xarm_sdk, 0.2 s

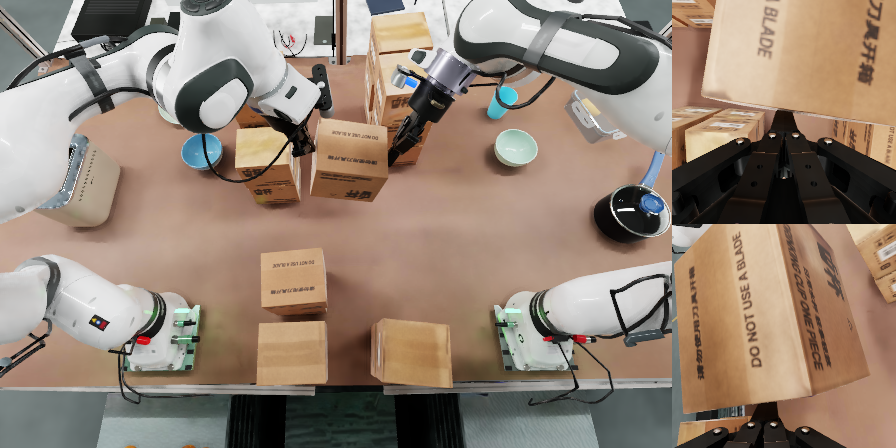R 298 -92 388, -50 51 -70, 78 -9 -62, 0. L 312 80 415, 5 -25 -97, -99 -12 -2, 0. Camera -96 15 1025, 36 1 -93, 0 -100 -1
right.set_servo_cartesian([298.0, -91.8, 387.9, -138.8, -20.7, 66.3])
right.set_gripper_position(0)
left.set_servo_cartesian([312.1, 80.4, 415.0, -179.1, -14.8, -83.2])
left.set_gripper_position(5)

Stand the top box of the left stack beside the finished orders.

right.set_servo_cartesian([293.9, -81.5, 407.1, -136.3, -24.7, 65.7])
left.set_servo_cartesian([302.4, 55.8, 416.8, -179.5, -16.2, -82.6])
left.set_gripper_position(0)
